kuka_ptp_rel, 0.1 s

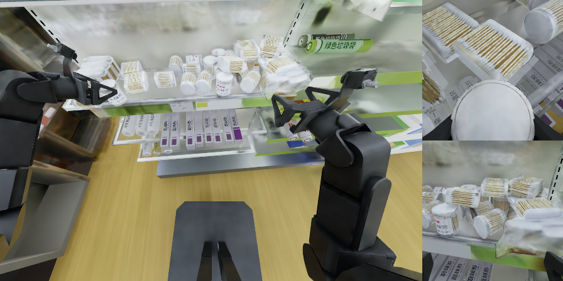R joints 3 12 -4 -138 -22 6 50, 478 -183 123, 95 29 -8, 29 -96 0, 99. L joints 16 -49 4 93 61 -28 -59, 586 379 58, 71 -41 -58, -50 -87 0, 56. Torso joints 13. Base. Camera 218 24 343, 50 0 -87, 0 -100 0

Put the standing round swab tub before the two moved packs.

L: PTP_REL {A1 0.14, A2 0.10, A3 0.07, A4 -0.06, A5 -0.19, A6 -0.26, A7 0.40}
L: GRIP(21.6)
